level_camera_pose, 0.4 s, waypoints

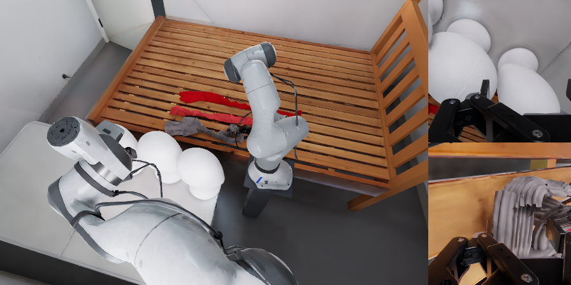R 172 1241 795, -68 71 19, -68 -70 19, 62. L -332 707 336, -8 97 24, -94 0 -33, 87. Camera 1290, 0 86 51, 100 0 0
R543810449432571519432430519062 L417677334492597524406500467087

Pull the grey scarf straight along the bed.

R549796447433573513427432508062
